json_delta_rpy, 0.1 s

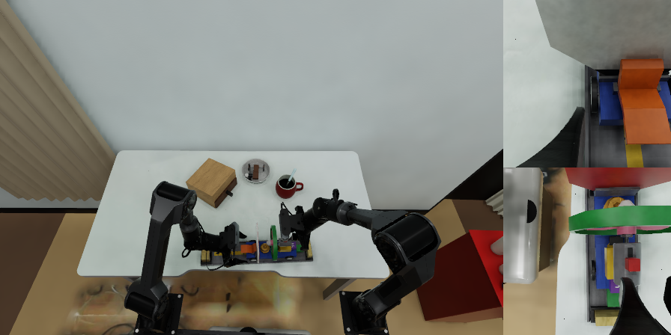R 222 -108 173, 0 34 -94, 100 3 1, 27. L 213 61 55, 3 -76 -64, -100 -3 0, 89. Camera -110 18 1065, 57 1 -82, 0 -100 -1

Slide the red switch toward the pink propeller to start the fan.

{"left": {"position": {"x": -0.2, "y": -4.0, "z": -4.1}, "grip": 0.90}}
